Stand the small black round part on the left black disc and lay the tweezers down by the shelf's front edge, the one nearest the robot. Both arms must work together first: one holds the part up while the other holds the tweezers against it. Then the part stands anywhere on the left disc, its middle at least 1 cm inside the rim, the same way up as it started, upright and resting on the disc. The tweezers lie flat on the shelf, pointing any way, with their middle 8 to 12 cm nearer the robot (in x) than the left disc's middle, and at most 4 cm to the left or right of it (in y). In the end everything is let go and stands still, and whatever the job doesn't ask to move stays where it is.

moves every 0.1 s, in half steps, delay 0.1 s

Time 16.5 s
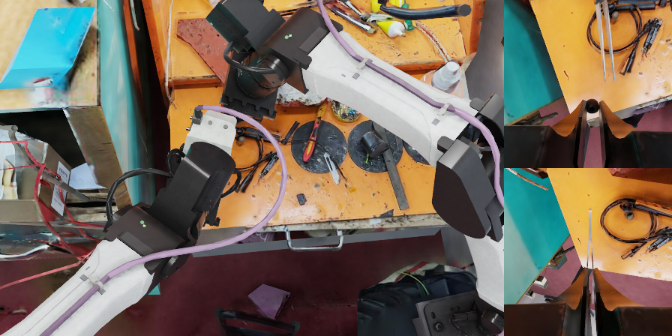C573 R491716336464593512592537485005 L482720312512574566596507474013

L523456513515504484490
L523456513515504484490
L523456513516504482490
L523456513516504482490
L523456513515504484490
L523456513516504482490
L523456513516504482490
L523456513516504482490
L523456513515504484490
L523456513515504484490
L519460512513504485490
L518468509512504487490
L518470509510504486490
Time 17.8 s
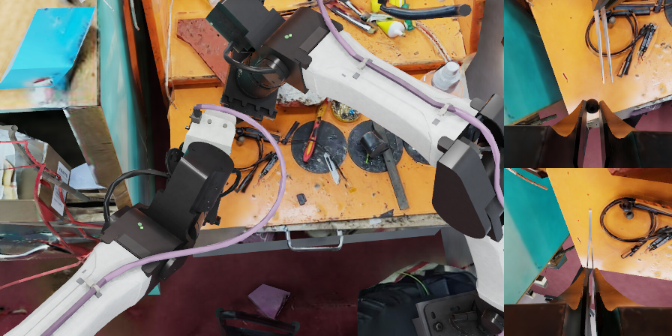C573 R491716336465593512592537485005 L483718313514573567596505474013

L518470509512504487490
L516470509510504488490
L516470509510502488490
L514472508510502488490
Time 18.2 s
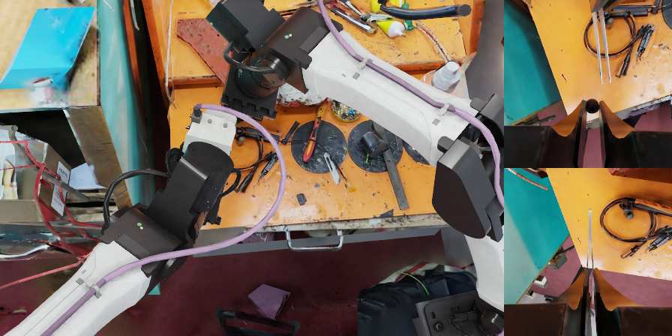C573 R491716336465593512592537485005 L483718313515573567596505474013

R492510498499498498496 L514470508510502488490
R485518496 L514470508510502488490
R480526490497496497496 L514470508510502488490
R480534484495494494496 L514470508510502488490
R482528484497494497496 L514470508510502488490
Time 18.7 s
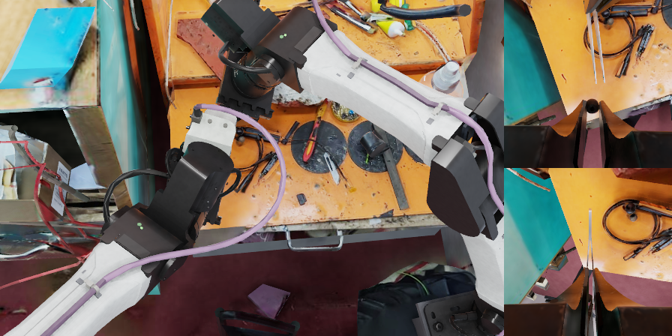C573 R489717336465593512592536485005 L483718313515573567596505474013

R484520485497494497496 L514474508509502490490
R486514483 L510484507506502493490
R487512486 L507494504
R490512483499496498496 L503498503
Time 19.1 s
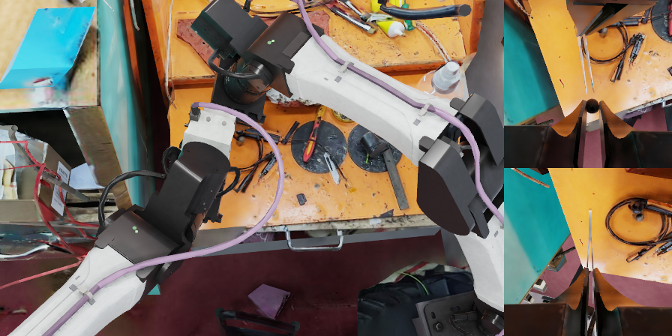C573 R487719334466593510593535487005 L485715314518570569596502473013

R490512483499494498496 L503498503
R490512483 L503498503
R492512485 L503498503
R494510486 L503498503
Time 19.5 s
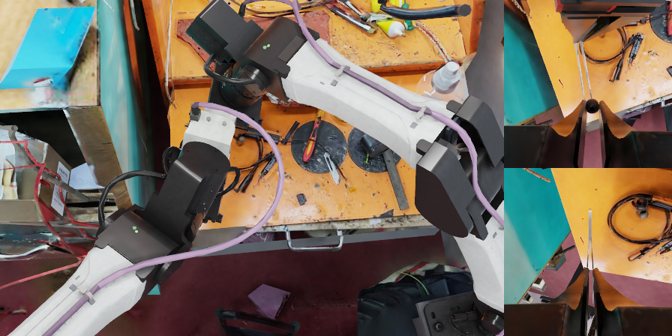C573 R486719333466594510593535488005 L485715314519570569596502473013

R493510488 L503498503
R495510490
R495510490
R496510491
R496510491
R496508491
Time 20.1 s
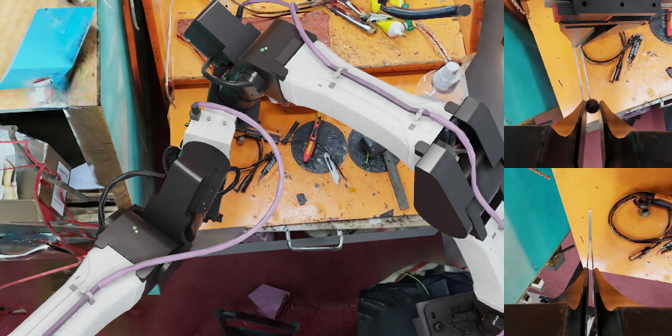C573 R486719332466594510593535489005 L485715314519569570596501473013

R498508493
R498506493
R498506493
R498508493
R498508493
R498506493
R498508493
R498508493
R498506493
R498508493
R498508493
R498508493
R498506493
R498508493
R497506495
R499506496
R499504496
R499504496
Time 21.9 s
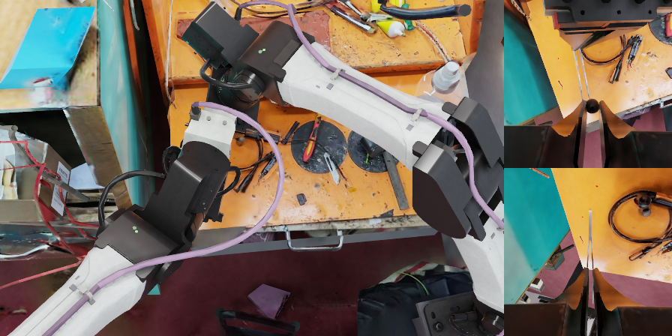C573 R485720332467594510593534489005 L485715314519569570596501473013

R499504496
R499504496
R499504496
R499504496
R499504496
R499504496
R505504506498502499496
R512504516
R512504516498504499496
R515496519499506502496
R517492521499506502496
R518490524501506502496
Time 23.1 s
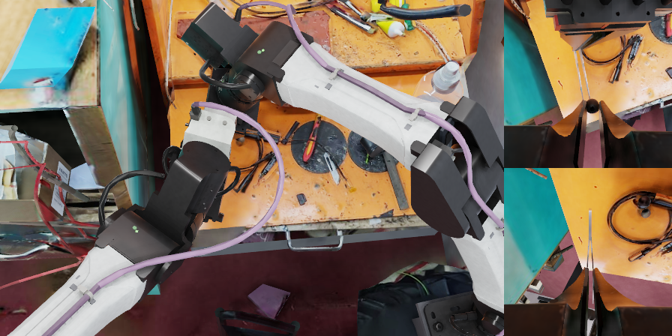C573 R486721332467594509593534489005 L485715314519569570596501473013

R519482520501506502496
R518474516503504505496
R516472511503504505496
R514470508503504505496
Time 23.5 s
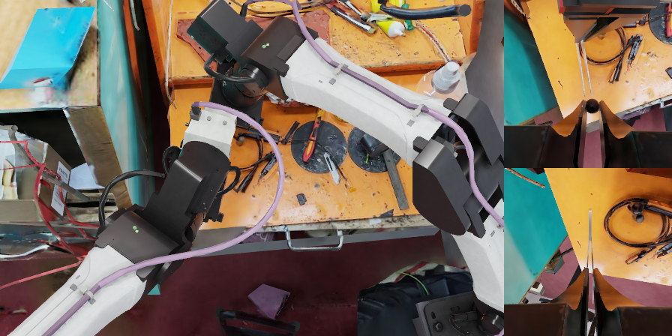C573 R487721334467594510593534487005 L485715314519569570596501473013

R515470506503502505496
R513472506503502505496
R513472506503502505496
R513472506503502505496
R513472506503502505496
R515470506503502505496
R511472505503502505496
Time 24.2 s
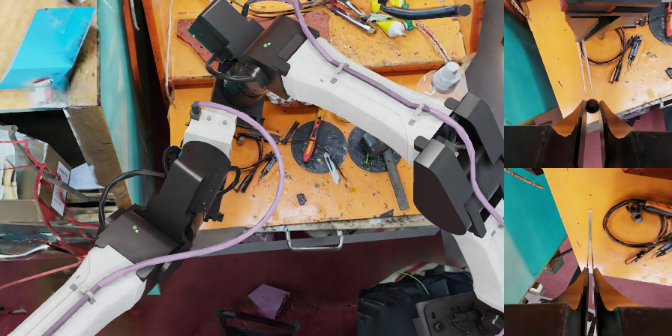C573 R488721334467594510593534487005 L485715314519569570596501473013

R507476504
R502484501
R502490499
R502490499
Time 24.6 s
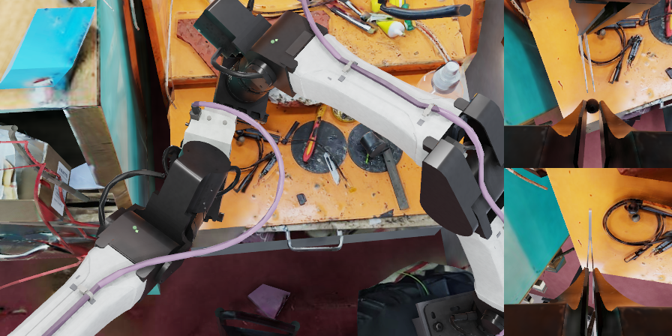C573 R488718335466593511593535486005 L485715314519569570596501473013

R502490499
R502490499
R502490499
R502490499
R502490501
R502490501
R502494501
hold
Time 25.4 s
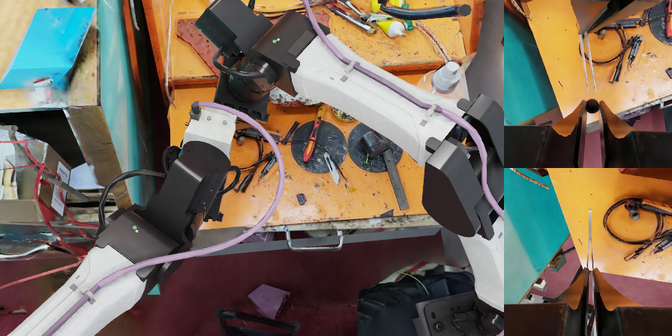C573 R489717335466593512592536486005 L485715314519569570596501473013

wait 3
R497496495
R493496490499496502496
R491496487
R490498483
R490498483500494500496
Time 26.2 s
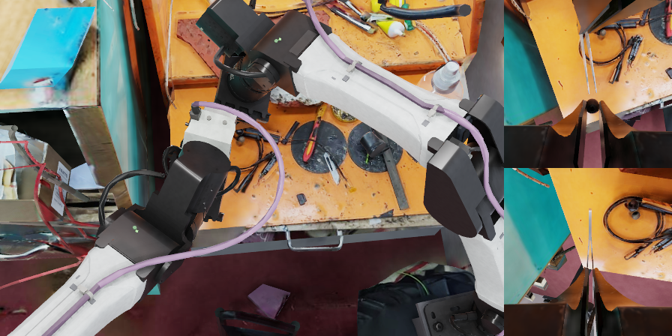C573 R489717335465593511592536486005 L485715314519569570596501473013

R489498482
R487498482
R487498482
R488498484
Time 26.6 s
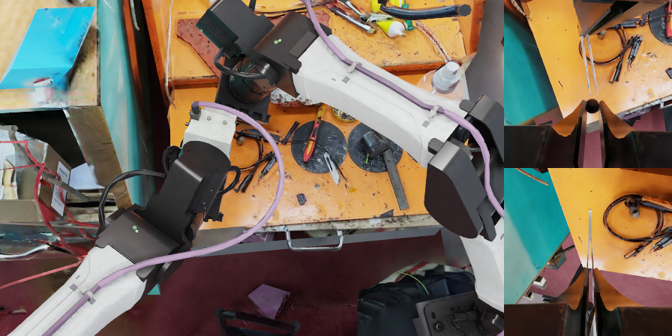C573 R489717334466593511592536486005 L485715314519569570596501473013

R489498486
R491498489
R492498491
R492498491
R492498491
R492498491
R492498491
R492498491
R494498492
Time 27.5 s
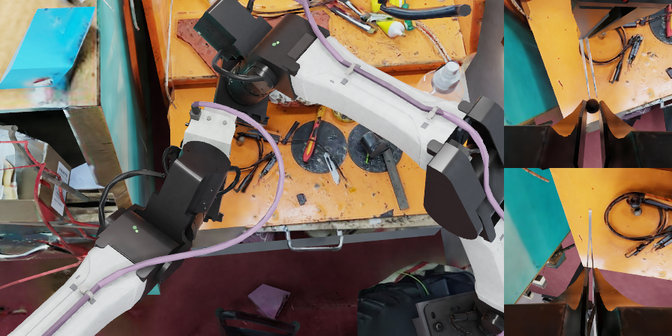C573 R488717334465593511592536487005 L485715314519569570596501473013

R493498494
R495498494 L501496502
R495498496 L501496502
R497498497 L501496502
R497498497 L501496502
R497498497 L501496502
R497498497 L501496502
R495498496 L501496502
R497498497 L501496502
R497498497 L501496502
R497498497 L501496502
R497498497 L501496502
R497498497 L501496502
R497498497 L501496502
R497498497 L501496502
R497498497 L501496502
R497498497 L501496502
R497498497 L501498502
R497498497 L501498502
R497498497 L501498502
R497498497 L501498502
R497498497 L501498502
L501498502
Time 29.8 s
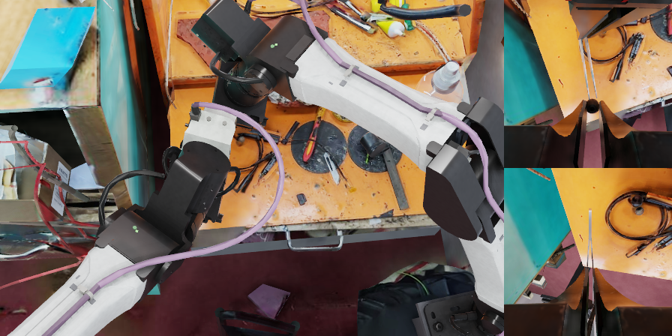C573 R488717333465593511593536488005 L485715314518570569596502473013

L501498502
L501498502
L501498502
R507502504500494500496 L501498502
R514502510502490499496 L501498502
R526502510505480497496 L501498502
R538504511506470495496
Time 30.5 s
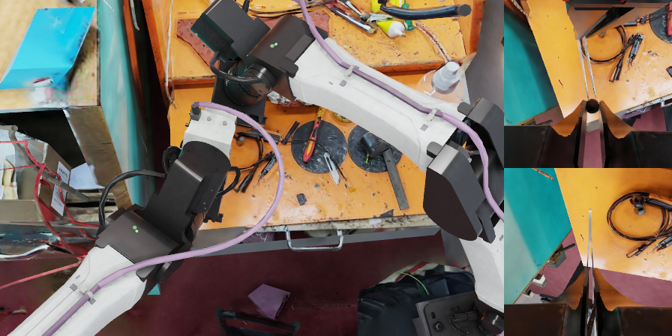C573 R487716333465593512593536491005 L485715314519570569596501472013

R555508505508460494496
R570510502509454492496
R581514494509450490496 L494502498
R583518495512450489496 L490508491496498505490
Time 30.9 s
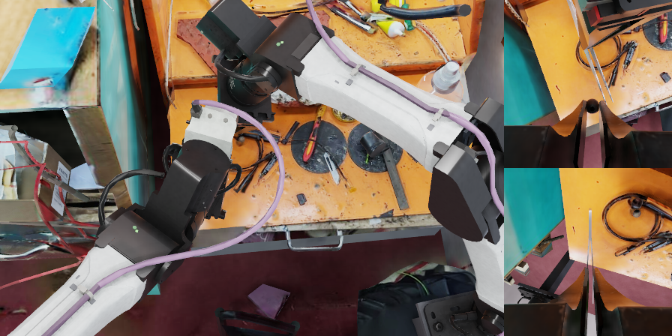C573 R491716331463593507593536511005 L487713316521567571596499472013

R582520499514450487496 L487514486494498507490
R582522503516452488496 L488516484492498506490
R582524503516452488496 L489518482491500508490
R582526503518454489496 L487518482490500507490
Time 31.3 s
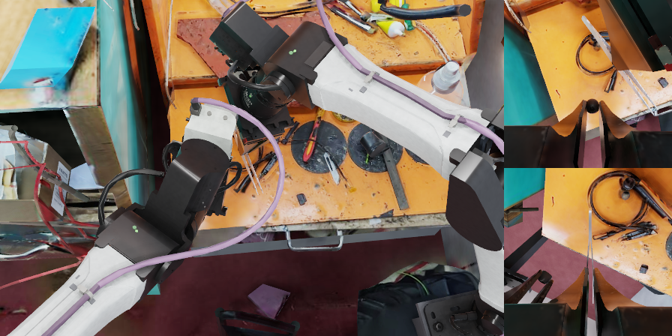C573 R498717325464593501587533538005 L487712317521565573596499472013

R579526502518452489496 L487520482490500507490
R577526501518452489496 L487520480490500507490
R570526502519452491496 L487520480490500507490
R570528497519452491496 L487520480490500507490
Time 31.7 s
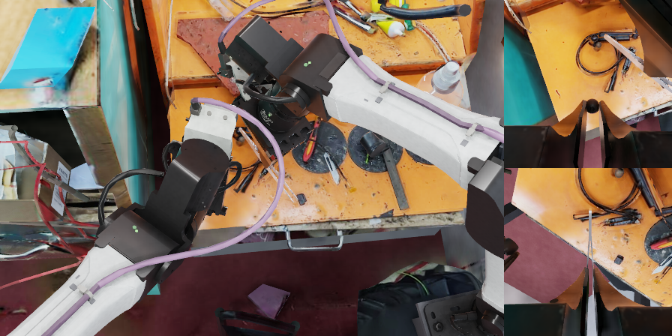C573 R507718321468595498575527561005 L487712317521565573596499473013

R569530499519452491496 L487520480490500507490
R561530499521450492496 L487520480490500507490
R556532500521450492496 L487520480490500507490
R554534499523450492496 L487520482490500507490
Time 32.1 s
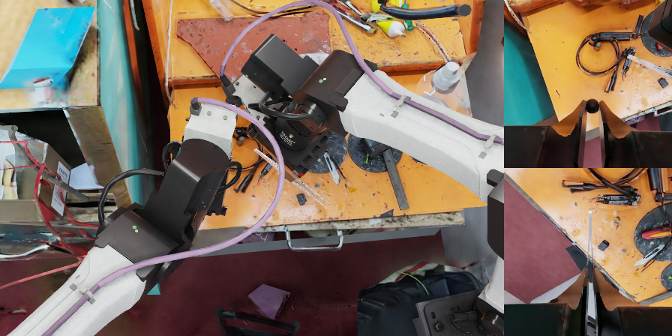C573 R514720317471596495560522577005 L487712317521565573596499473013

R556538502523450492496 L489516482491500508490
R557540504523450492496 L489514486492500506490
R555544505526450491496 L493510490494500505490
R552546507526452491496 L495508490
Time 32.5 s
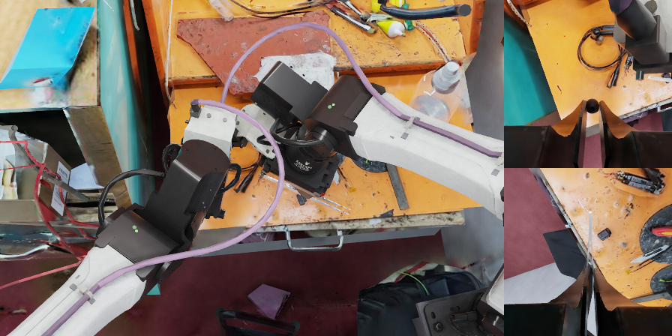C573 R521724310474596492534517593005 L486714315520567571596500473013

R549548510526452491496 L494508492
R545546517526458491496 L496508493
R540540526525466493496 L496508493
R535538529523474492496 L496508493
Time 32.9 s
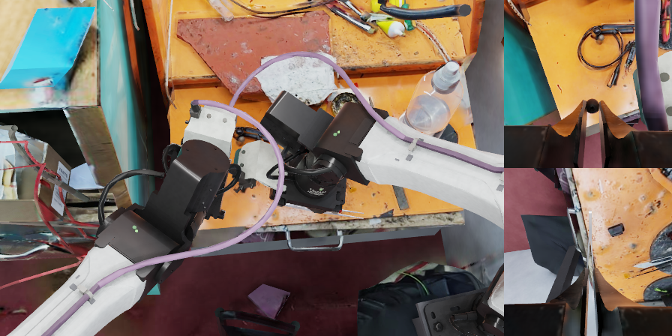C573 R525729306477597490509512599005 L486714315520568571596500473013

R530534532523478492496 L496508493
R528534531521482492496 L496508493
R528530531519486493496 L496506493
R530530532517492492496 L496506493
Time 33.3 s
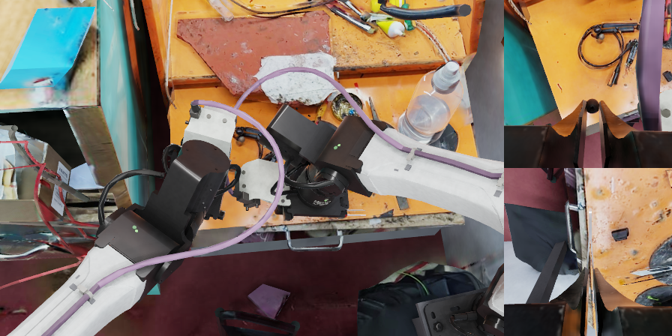C573 R526733305478597491495508600005 L486714315520568571596501473013

R530530532517496492496 L497504495
R531532530515498492496 L499502496
R529528529515500492496 L499502498
R527524529515502492496
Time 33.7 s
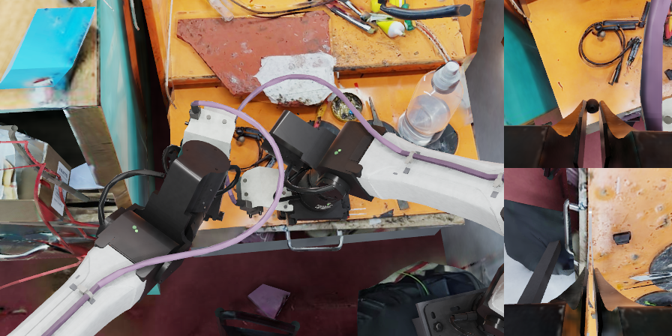C573 R527735305478597491490507599005 L485714315519569570596501473013

R527520531513504491496
R527518529513506491496
R529518529513506491496
R529518529511506491496
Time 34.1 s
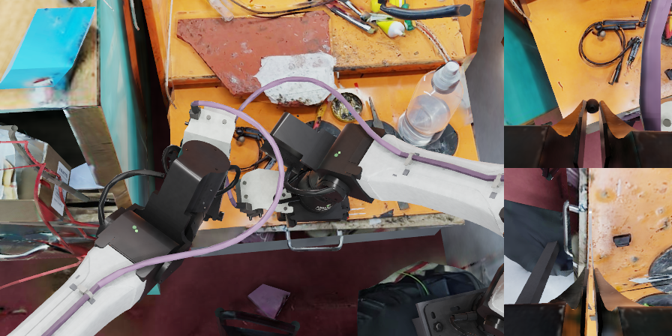C573 R527735305478597492489506599005 L485714314519569570596501473013

R529518529511506491496
R529518529511506491496
R529518529511506491496
R529518529511506491496
R529518529511506491496
R528516525511506491496
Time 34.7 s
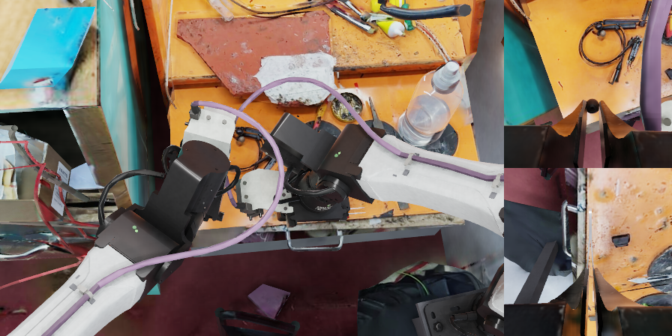C573 R527736305478597493489505599005 L485715314519569570596501473013

R521512521509506492496
R514506517506504495496
R507504512
R507504510
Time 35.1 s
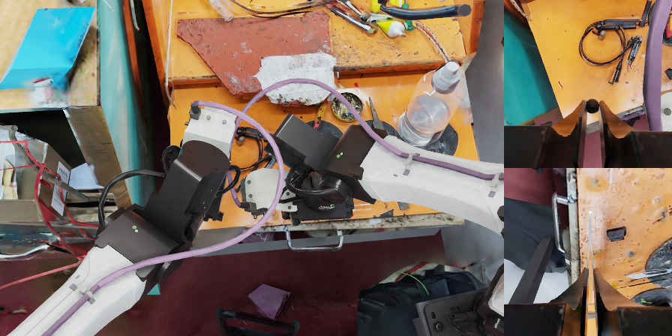C573 R529737307481598496490502599005 L485715314519569570596501473013

R508504509
R506504508
R508504509
R508504509
R508504507
R507504506
R507504506
R506504508
R508504507
R507504506
R507510506
R507516504
R507518504
R507518504
R507514506501504496520
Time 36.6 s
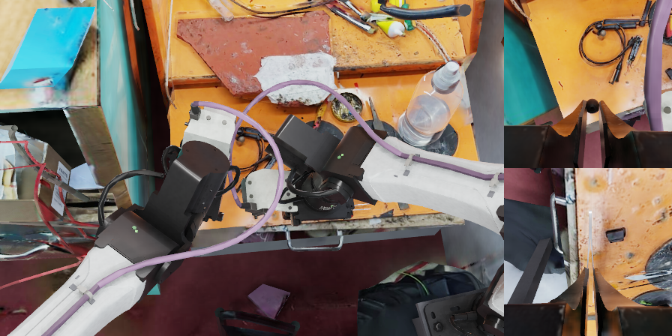C573 R529738307480598497490501599005 L485715314519569570596501473013

R507514506501504496520
R509514505499504496516
R510514503
R510514501
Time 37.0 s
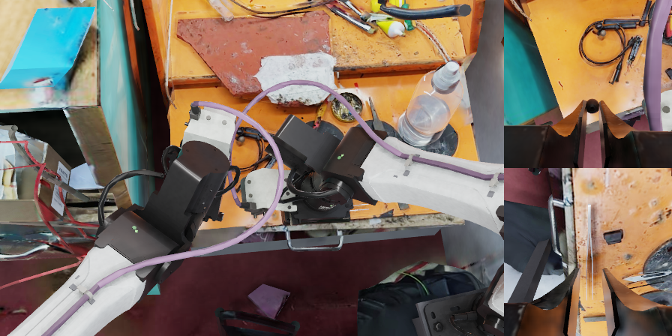C573 R529738308479598498490500599024 L485715314519569570596501473013

R510514501
R510514501
R510512503
R510512503
R510496501
R512480501
R529456500 L509500513498504499490
R544432500 L519500528498508501490
R537434502 L519500528498506501490
R552442499 L533500543496510501490
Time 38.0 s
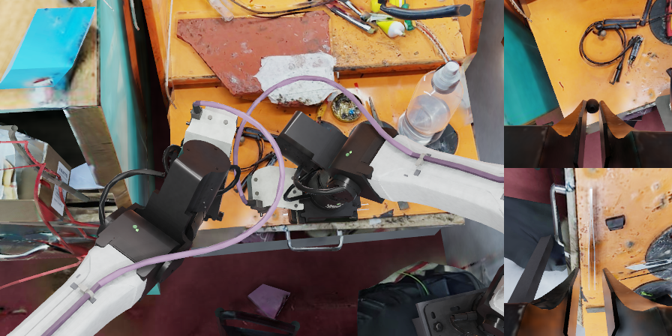C573 R532734308480598498491501600024 L485715315519569570596503472013

R569456491 L546498551494514500490
R581462486 L552498559492516498490
R597474476496498493500 L566500559490520499490
R600484473496496493500 L574506555487524501490
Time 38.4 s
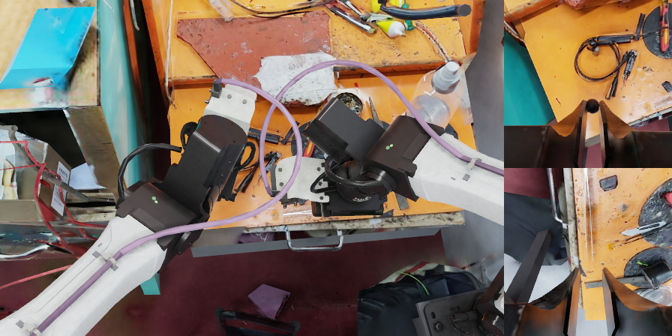C573 R540727308478597501493497600024 L490714322520571568595504468013

R600490471494496492500 L581508553487524501490
R589492472493496494500 L588516542487526502490
R578494475493496494500 L592520533485526502490
R570498473493496496500 L597522526484528504490
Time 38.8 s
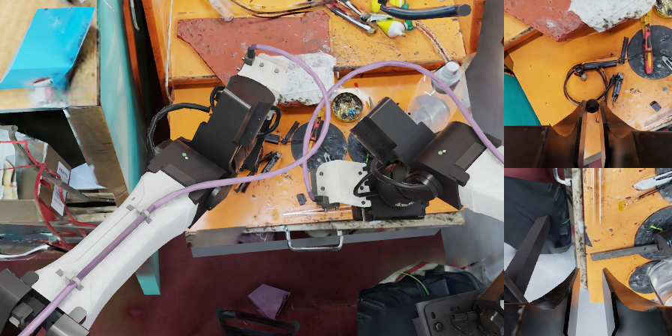C573 R554725307479598502494496600024 L500714332524573564592505460013

R558500473491494495500 L603528519482530503490
R547498474491494495500 L602536515482530503490
R536498475490494497500 L597540511482528503490
R526500476490496497500 L594552504482528505490
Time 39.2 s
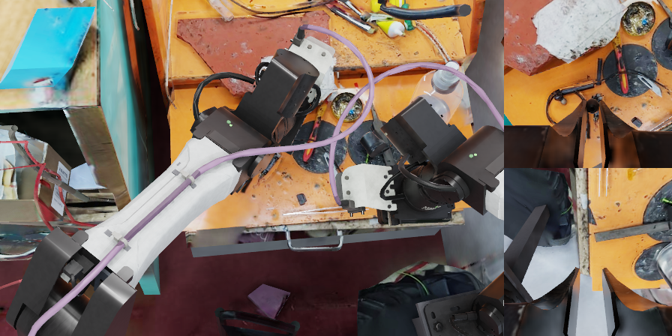C573 R562724306480598503493496600024 L514716337530576558586504450013

R517500478490498499500 L596558501482528505490
R510500480490498499500 L592562500482526505490
R508500479492500500500 L579570494482524505490
R508500479492500500500 L561570491482522503490
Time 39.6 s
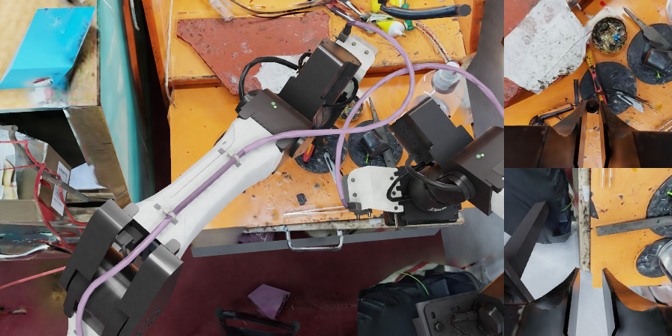C573 R563724305481598503492496600024 L526721340533579551581504441013

R506502479492500500500 L548568487485518502490
R506500481492500500500 L541558489487516501490
R506500481490500499500 L536550490490512499490
R506500481492500500500 L534546491492510498490
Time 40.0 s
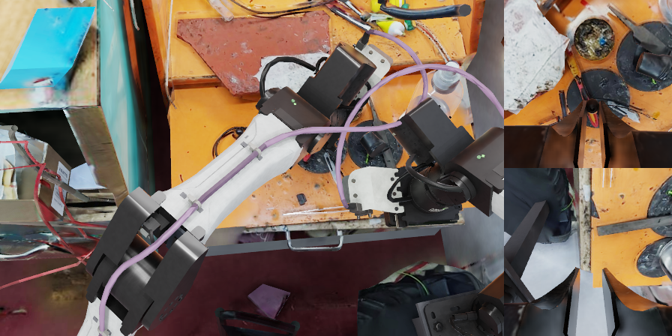C573 R564724305481598503492496600024 L531728340534582546577504436013

R506500481492500500500 L531544492492510498490
R506500481492500500500 L531546494492508498490
R506500481492500500500 L531546494493508496490
R506500481492500500500 L532544497495508496490
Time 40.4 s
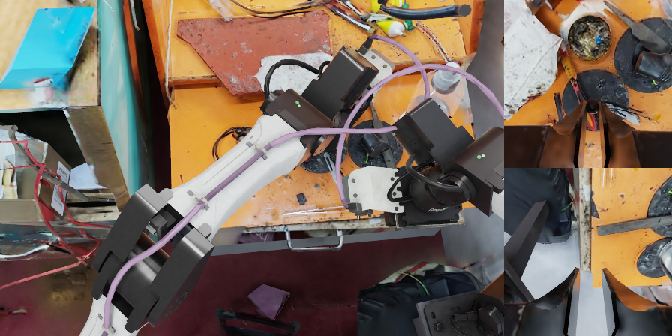C573 R564724305481598503492496600024 L531731339533583544576504435013

R506500481492500500500 L532542497495508494490
R507500481492500500500 L532538497496506493490
R506500481492500500500 L532536499496506493490
R505500483492500500500 L530534496495506494490
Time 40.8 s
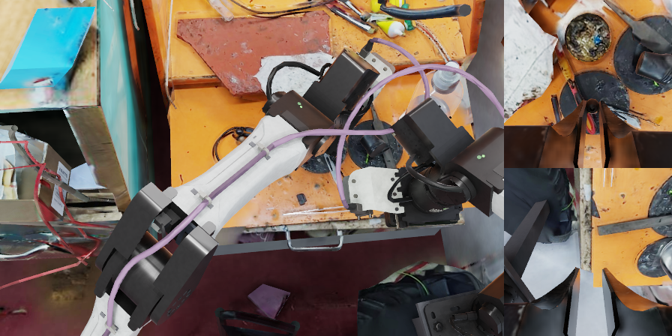C573 R564724305481598502492496600024 L532732339533584544576504435013

R503500484492500500500 L528536496495506494490
R504500485492500500500 L526536495495506494490
R502500486491500502500 L526536495495506494490
R502500486493500502500 L526536495495506494490
R502500486493500502500 L525536493495506496490
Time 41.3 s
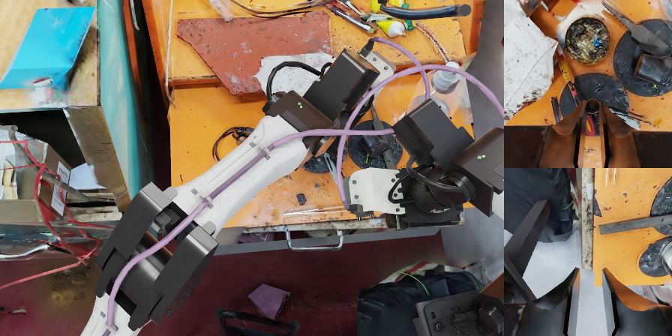C573 R564724305482598502492497600024 L532732340534583544576504435013

R502500486494500500500 L525536493493506496490
R502500486494500500500 L525536493493506496490
R502500486494500500500 L525536493493506496490
R502500486494500500500 L525538493493506496490
R504500487494500500500 L525538493493506496490
R501500488493500502500 L523530494495506496490
R501500490493500502500 L521514498497504495490
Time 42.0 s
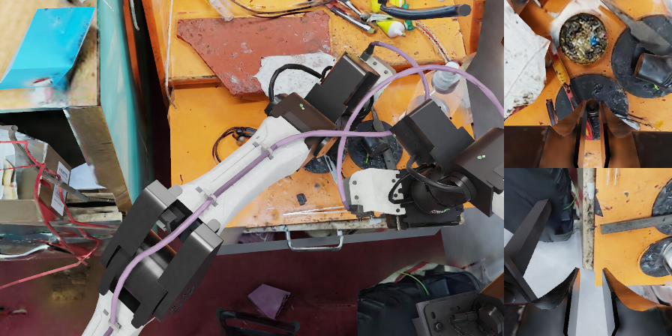C573 R564724304482598501491497600024 L532735339534584542575503434013

R501500490 L521508500500504494490
R501500490 L521508500500504494490
R501500490 L521508500500504494490
R500500492 L521510500499504496490
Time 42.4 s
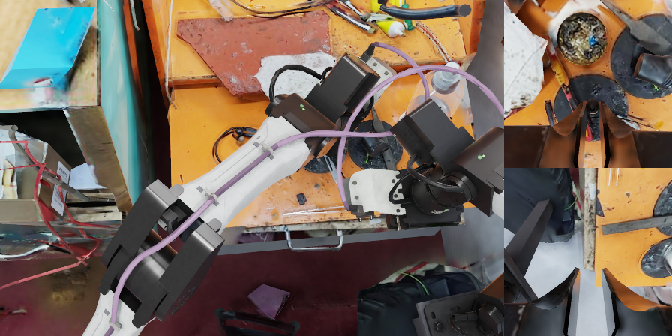C573 R564724304481598501491498600024 L533736339534584542575503434013

R502500492 L519510499499504496490
R502500492 L517510499
R501500490 L516510501
R501500490 L514510502
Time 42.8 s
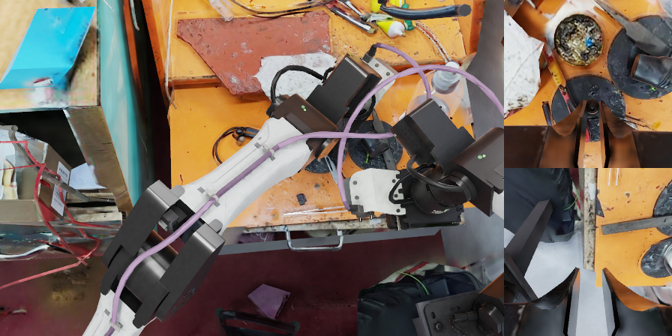C573 R564724304481598501491498600024 L533735339535584542575502434013

R501500490 L514510502
R501500490 L514510502
R501500490 L514510502
R501500490 L515516500
R500500492 L517522499
R502500494 L515522498
L513518498
L511516499
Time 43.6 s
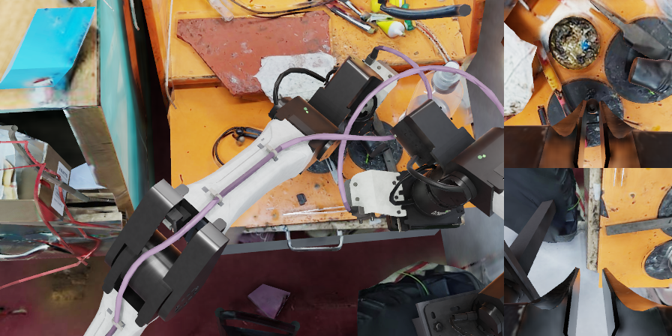C573 R564724303481598499491500600024 L535737339535584542574502433013

L509516498
L505516497
L505516497
L505514497
